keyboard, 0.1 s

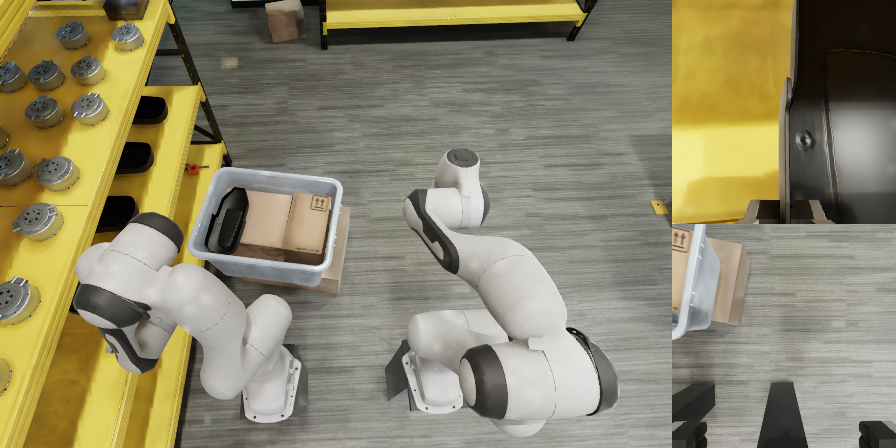R 279 946 534, 2 100 -1, 100 -2 3, 78. L -657 1150 306, -50 86 8, 7 -5 100, 5. Camera 1261, -1 87 49, 100 1 0

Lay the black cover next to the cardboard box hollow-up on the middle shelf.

L> a9 f4 s8 q1 x5
